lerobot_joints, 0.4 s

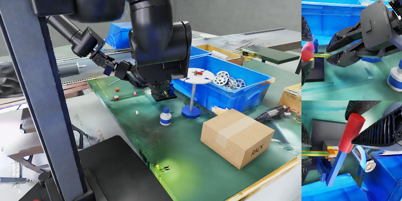R joints -3 -18 60 -84 29 26 -1, 331 48 48, 62 43 -66, 78 -24 57, 19. L joints 17 44 -45 -94 -58 4 15, 274 110 99, 68 -57 -46, -47 15 -87, 31. Camera -246 -626 523, 51 70 -50, 81 -59 0
{"right_j1.pos": -2.7, "right_j2.pos": -17.6, "right_j3.pos": 60.2, "right_j4.pos": -83.9, "right_j5.pos": 29.1, "right_j6.pos": 26.1, "right_j7.pos": -1.3, "right_grip.pos": 20, "left_j1.pos": 17.1, "left_j2.pos": 43.7, "left_j3.pos": -44.7, "left_j4.pos": -94.1, "left_j5.pos": -57.7, "left_j6.pos": 4.4, "left_j7.pos": 15.1, "left_grip.pos": 34}

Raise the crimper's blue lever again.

{"right_j1.pos": -3.0, "right_j2.pos": -17.6, "right_j3.pos": 60.6, "right_j4.pos": -83.9, "right_j5.pos": 28.6, "right_j6.pos": 26.4, "right_j7.pos": -1.8, "right_grip.pos": 22, "left_j1.pos": 17.7, "left_j2.pos": 47.9, "left_j3.pos": -41.7, "left_j4.pos": -106.3, "left_j5.pos": -52.9, "left_j6.pos": 7.7, "left_j7.pos": 0.8, "left_grip.pos": 33}
